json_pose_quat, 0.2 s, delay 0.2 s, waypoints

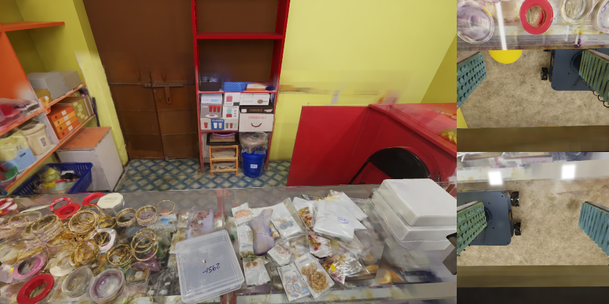R 313 -456 182, -1 3 -100, -1 -100 -3, 84. L 309 458 186, -2 -3 -100, 5 -100 3, 84. Base. Head 0 34. Camera 103 -1 580, 83 -1 -55, -1 -100 1
{"right": {"position": [0.313, -0.456, 0.182], "rotation": [0.014, -1.000, 0.004, 0.007], "gripper": 0.084}, "left": {"position": [0.309, 0.458, 0.186], "rotation": [0.014, 1.000, 0.024, -0.012], "gripper": 0.084}, "base": [0.000, 0.000, 0.000], "head": [0.000, 0.588]}

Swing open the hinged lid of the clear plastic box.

{"right": {"position": [0.313, -0.457, 0.181]}, "base": [0.026, -0.006, 0.000]}
